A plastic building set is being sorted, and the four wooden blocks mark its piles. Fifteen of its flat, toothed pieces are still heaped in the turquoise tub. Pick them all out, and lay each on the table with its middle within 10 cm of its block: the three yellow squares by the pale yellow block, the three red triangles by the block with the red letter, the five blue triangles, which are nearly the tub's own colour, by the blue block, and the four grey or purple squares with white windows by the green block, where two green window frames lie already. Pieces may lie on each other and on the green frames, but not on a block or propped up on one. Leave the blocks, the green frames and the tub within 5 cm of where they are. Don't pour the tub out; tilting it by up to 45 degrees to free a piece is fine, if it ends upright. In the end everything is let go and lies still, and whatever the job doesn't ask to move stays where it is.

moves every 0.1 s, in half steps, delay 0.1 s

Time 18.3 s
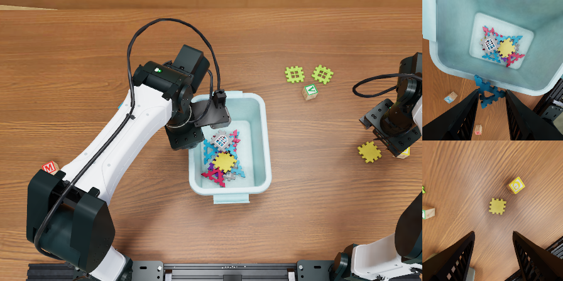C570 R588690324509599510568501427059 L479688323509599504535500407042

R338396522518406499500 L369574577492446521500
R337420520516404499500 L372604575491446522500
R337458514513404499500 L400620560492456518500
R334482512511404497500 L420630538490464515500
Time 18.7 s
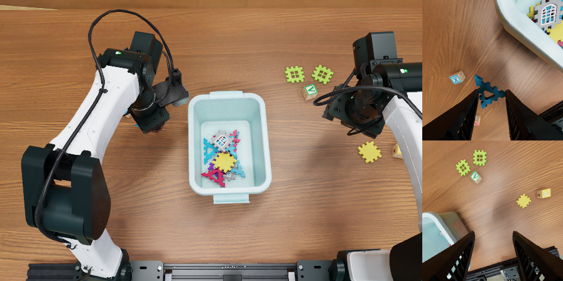C570 R563675327503598521593505465059 L459698336500600505558504418042

R333504510511404497500 L453624509487478510500
R331514517513404499500 L475616494487486507500
R336564510507402496500 L492592486490492504500
R339610502503402494500 L496574484491494503500
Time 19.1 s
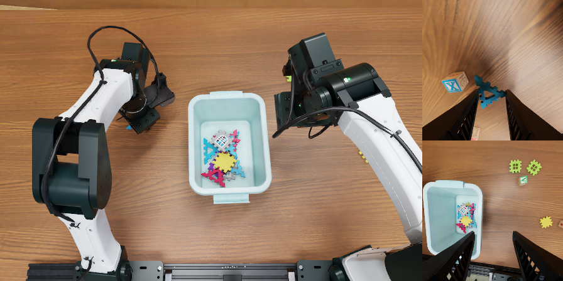C570 R532674330488595530597505523059 L452716340496600503566505425042

R352642489499406490500 L499552484490494501500
R366660478496412487500 L498540486490494501500
R400648479496430490500 L499530487491494503500
R430632478495446491500 L499528487493494501500
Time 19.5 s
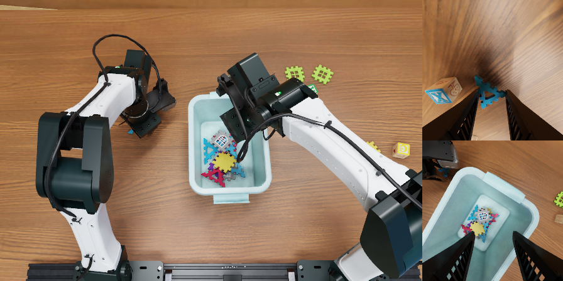C570 R508693332477593527577501564059 L451720340496600503566505425042

R465604481496468493500 L499526487493494501500
R481584483494480494500 L499526487493496501500
R492560483493490496500 L499522490493496501500
R492544486494492497500 L500514494
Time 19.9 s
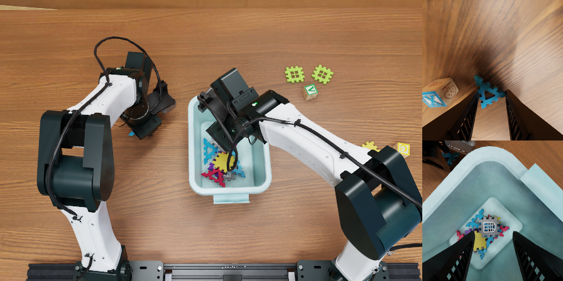C570 R503702332475593526569499572059 L451722339495600501567504426042

R495540483494494497500 L500506497
R496540482492496497500
R499540479490496496500
R498540477490496496500
